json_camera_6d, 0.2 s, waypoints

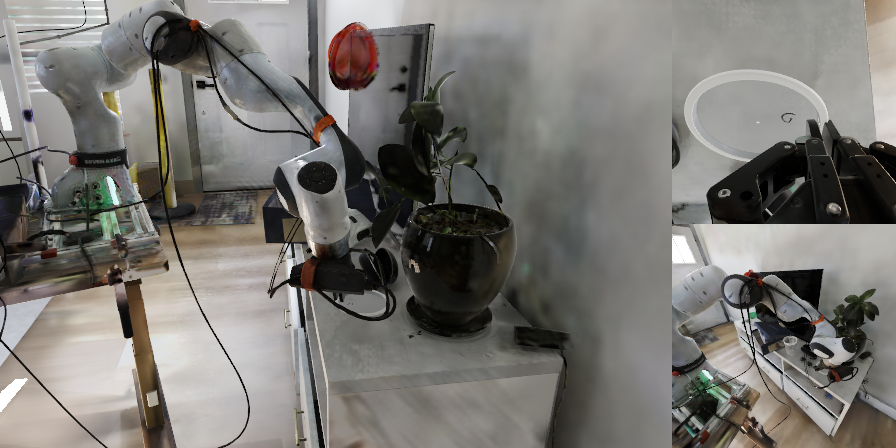R 7 158 1064, 10 71 70, -97 -8 22, 9. Camera 567, 0 -94 -35
{"arm": {"position": [0.007, 0.158, 1.064], "rotation": [-0.215, 0.704, -0.677, -0.971, -0.082, 0.223], "gripper": 0.009}}

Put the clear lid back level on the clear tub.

{"arm": {"position": [-0.022, 0.061, 1.083], "rotation": [-0.208, 0.710, -0.673, -0.973, -0.079, 0.218], "gripper": 0.000}}
